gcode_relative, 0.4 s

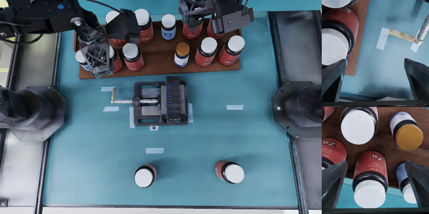R 211 -108 206, -1 -1 -100, -32 95 0, 66. L 125 183 161, 0 2 -100, -96 -26 0, 66. Camera -133 4 676, 22 3 -97, -1 -100 -3

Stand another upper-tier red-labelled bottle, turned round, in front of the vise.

T1 G91 G1 X35.2 Y7.2 Z-3.3 A-0.1 B0.1 C-5.1 S66.5
T2 G91 G1 X26.7 Y8.6 Z-2.5 A-0.1 B0.3 C-4.9 S66.4
